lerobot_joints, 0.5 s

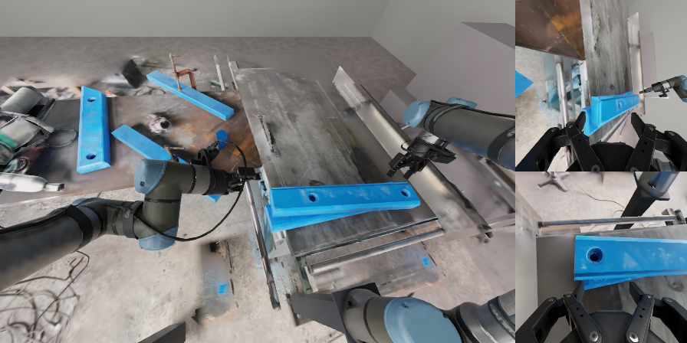R joints -115 -114 -93 -85 93 160, 417 -701 106, -33 22 -92, 13 97 18, 88. L joints -104 -105 -126 -8 43 -29, 438 -74 174, 18 -80 -57, -6 -59 81, 88. Camera 151 8 705, 52 -18 -84, -19 -98 9
{"right_j1.pos": -114.9, "right_j2.pos": -113.9, "right_j3.pos": -93.0, "right_j4.pos": -84.7, "right_j5.pos": 92.8, "right_j6.pos": 159.9, "right_grip.pos": 100, "left_j1.pos": -104.3, "left_j2.pos": -105.4, "left_j3.pos": -126.4, "left_j4.pos": -8.2, "left_j5.pos": 43.0, "left_j6.pos": -29.0, "left_grip.pos": 100}

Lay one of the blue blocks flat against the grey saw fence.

{"right_j1.pos": -122.1, "right_j2.pos": -112.8, "right_j3.pos": -91.6, "right_j4.pos": -87.9, "right_j5.pos": 102.9, "right_j6.pos": 151.0, "right_grip.pos": 100, "left_j1.pos": -105.9, "left_j2.pos": -109.7, "left_j3.pos": -124.7, "left_j4.pos": -3.5, "left_j5.pos": 41.6, "left_j6.pos": -31.6, "left_grip.pos": 100}
